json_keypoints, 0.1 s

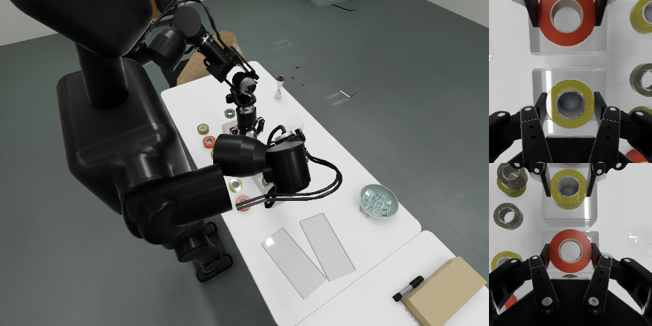R 372 -16 81, 1 50 -86, 100 -1 1, 59. L 370 76 84, 0 -18 -98, -100 2 0, 55. Camera 49 -468 846, 28 50 -82, 88 -48 0
{"right": {"points": [370.6, -76.1, 184.3, 332.4, -15.1, 80.4, 411.6, -15.9, 80.9]}, "left": {"points": [370.7, 97.8, 202.3, 332.8, 76.8, 84.3, 407.5, 75.3, 84.3]}}

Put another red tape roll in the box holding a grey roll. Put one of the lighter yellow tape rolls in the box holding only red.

{"right": {"points": [369.6, -76.9, 158.2, 351.7, -16.2, 54.4, 390.1, -16.6, 54.7]}, "left": {"points": [371.0, 98.7, 182.0, 353.3, 77.1, 64.1, 387.4, 76.3, 64.0]}}
